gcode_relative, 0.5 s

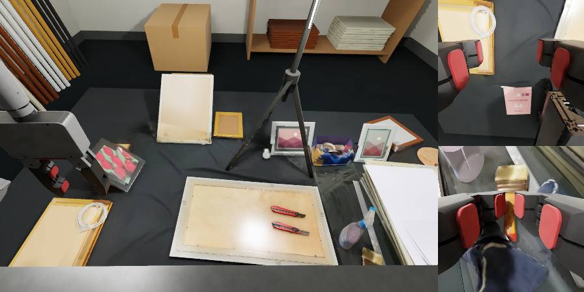R 298 -603 20, 62 -35 -70, -49 -87 0, 17. L 481 430 379, -4 2 -100, -2 -100 -2, 106. Base. Camera 137 1 964, 67 -1 -74, 0 -100 0

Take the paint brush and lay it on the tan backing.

T1 G91 G1 X4.7 Y-1.8 Z-5.1 A0.6 B0.2 C-0.3 S0.0
